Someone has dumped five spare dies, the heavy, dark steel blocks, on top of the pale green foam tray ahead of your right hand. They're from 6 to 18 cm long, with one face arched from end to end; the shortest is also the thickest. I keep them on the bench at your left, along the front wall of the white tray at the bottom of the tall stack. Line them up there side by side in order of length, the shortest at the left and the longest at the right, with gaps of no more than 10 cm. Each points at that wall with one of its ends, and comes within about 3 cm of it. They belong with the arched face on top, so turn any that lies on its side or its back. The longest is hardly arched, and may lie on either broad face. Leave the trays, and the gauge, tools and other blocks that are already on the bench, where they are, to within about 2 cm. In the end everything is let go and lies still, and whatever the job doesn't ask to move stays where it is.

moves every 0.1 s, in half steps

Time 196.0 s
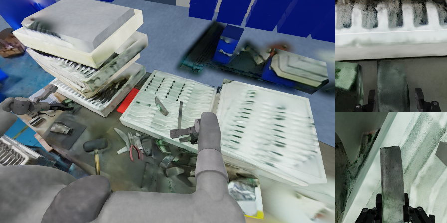C558 R538699328490599513486486598023e529600248 L328706388530579554588499452052e298643275

L494468485
R498486500 L491474493
R498470500 L496490498
R498452504500500500478 Le506508497
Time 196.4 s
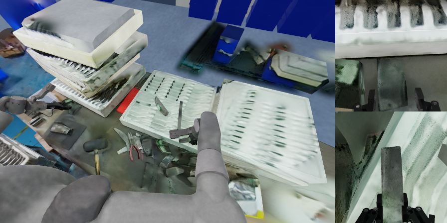C558 R537696326490599511486488598021e529599247 L327702387529579554588500452052e297642274

R503444512502500500479 Le506508497
R503448512504500500479 L504500500
R503458510
R501468510
